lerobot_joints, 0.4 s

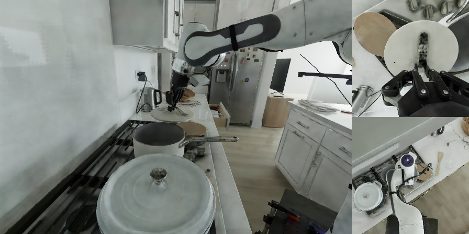R joints 5 9 3 -98 2 122 -8, 669 95 214, 24 8 -97, -24 97 2, 20. Camera 196 586 426, 63 -69 -35, -73 -68 3
{"j1.pos": 5.0, "j2.pos": 8.8, "j3.pos": 2.6, "j4.pos": -97.6, "j5.pos": 1.6, "j6.pos": 121.8, "j7.pos": -8.1, "grip.pos": 23}

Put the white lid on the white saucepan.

{"j1.pos": 6.7, "j2.pos": 7.0, "j3.pos": 5.1, "j4.pos": -98.9, "j5.pos": 2.9, "j6.pos": 123.3, "j7.pos": -12.6, "grip.pos": 0}
